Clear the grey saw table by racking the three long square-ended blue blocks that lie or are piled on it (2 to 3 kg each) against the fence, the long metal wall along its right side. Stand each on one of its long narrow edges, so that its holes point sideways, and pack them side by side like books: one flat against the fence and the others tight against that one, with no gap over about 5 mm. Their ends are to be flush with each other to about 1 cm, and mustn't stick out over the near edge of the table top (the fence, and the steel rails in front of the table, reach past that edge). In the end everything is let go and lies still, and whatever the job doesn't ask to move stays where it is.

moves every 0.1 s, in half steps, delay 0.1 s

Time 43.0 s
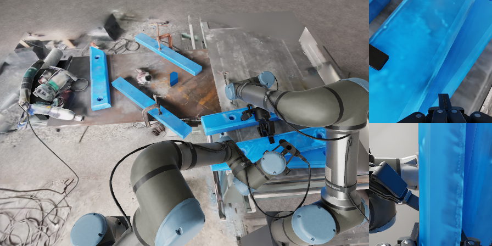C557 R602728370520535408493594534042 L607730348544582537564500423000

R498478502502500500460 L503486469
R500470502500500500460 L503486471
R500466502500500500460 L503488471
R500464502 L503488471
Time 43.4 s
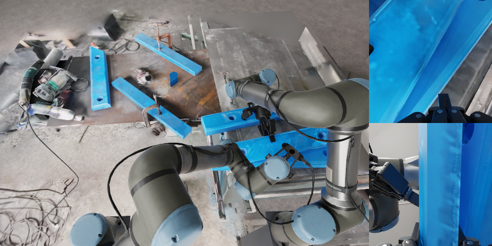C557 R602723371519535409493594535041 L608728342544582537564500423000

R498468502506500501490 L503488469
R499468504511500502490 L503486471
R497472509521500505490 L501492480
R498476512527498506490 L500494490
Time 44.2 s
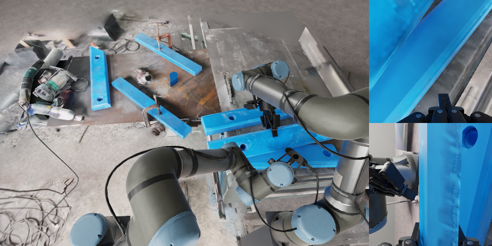C557 R601715374517559421487581558041 L609726337544582536564500423000

R495478519540500508490
R495478519542500507490
R495478519542500509490
R495478521540500510490
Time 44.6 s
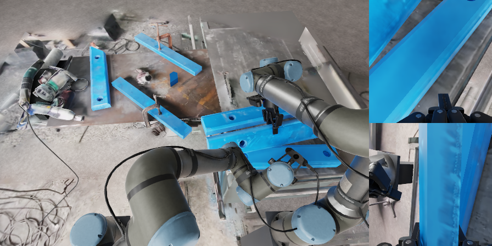C557 R600711377513578439484563576041 L609726337544582536564500423000

R496484515525500506490
R496486513523500504490
R496488513525500504490
R496484515529500505490
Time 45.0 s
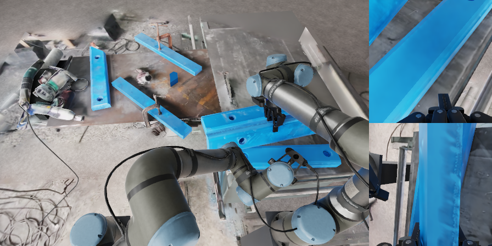C557 R600709380510588454481548586041 L609726337544582536564500423000

R496486515525500506490
R496486513523500506490
R496486513523500506490
R496486513521500505490
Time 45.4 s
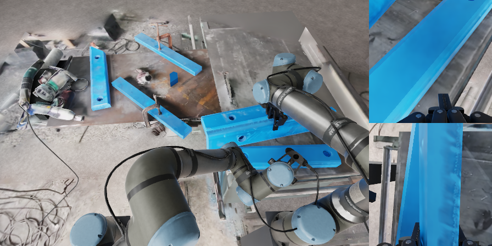C557 R600706382507594468480533592041 L609726337544582536564500423000

R496488513519500503490
R498490512517500503490
R498490511515500504490
R498490511515500504490
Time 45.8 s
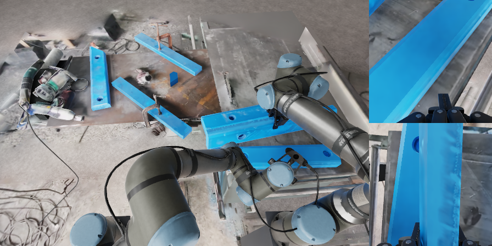C557 R599705383505597478479522595041 L609726337544582536564500423000

R498490511512500502490
R496492511512500502490
R495492509511500502490
R497492507511500502490
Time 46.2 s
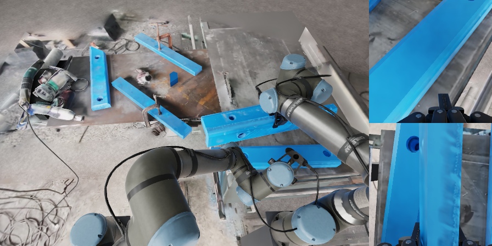C557 R599704384503599485479516597041 L609726337544582536564500423000

R497492509511500502490
R498492511511500502490
R496492511511500502490
R497492509509500503490
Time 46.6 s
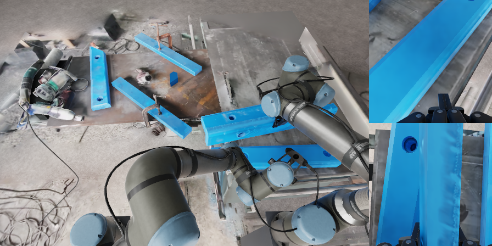C557 R599703385502600491479510597041 L609726337544582536564500423000

R495492509511500502490
R497492509511500502490
R497490509511500502490
R497490509511500502490
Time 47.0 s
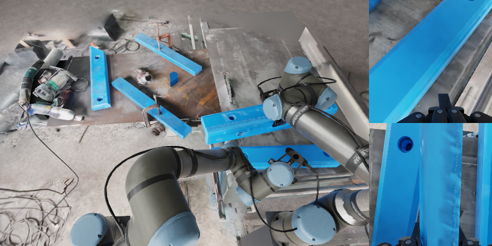C557 R599702385501600495479505598041 L609726337544582536564500423000

R496490511511500502490
R497492509508500501490
R497494507
R499496504
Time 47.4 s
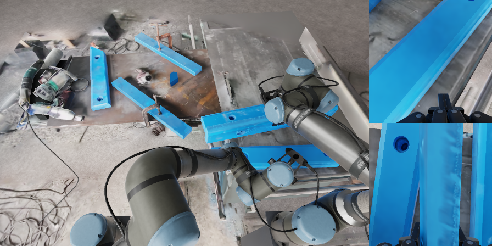C557 R599702386501600499479501598041 L609726337544582536564500423000

R497496505
R497496507
R497496505
R499496504
hold
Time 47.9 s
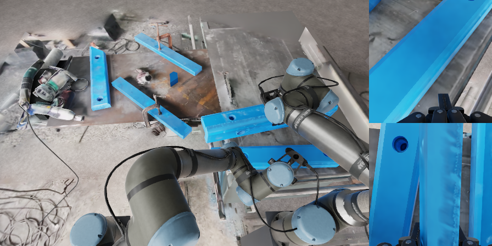C557 R599701386501600500479500598041 L609726337544582536564500423000

hold
hold
hold
R511502504500506500490 L492498499508504501540
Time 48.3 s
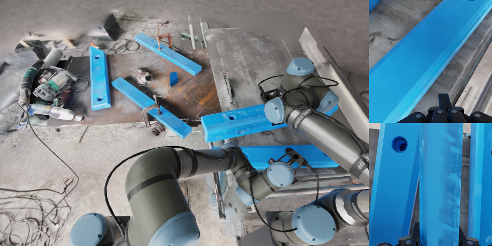C557 R598701387501600500479500598041 L609726337544582536564500423000

R522504509500512502490 L483498497515506504540
R530508511498518502490 L477498496521508505540
R524506508498514500490 L481498495515506504540
R524506510498512500490 L481498495515508504540
